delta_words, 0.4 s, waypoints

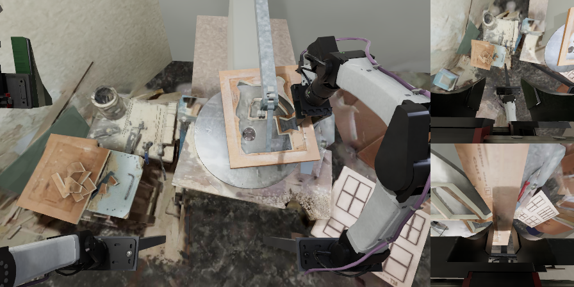R 275 702 306, -1 100 8, 99 0 11, 41. L -334 402 217, 1 87 49, 100 1 -2, 87. Camera 1135, 1 95 31, 100 -1 0

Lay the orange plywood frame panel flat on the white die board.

R up 11 away 1 ccw 1 tipright 1 close 41 L right 0
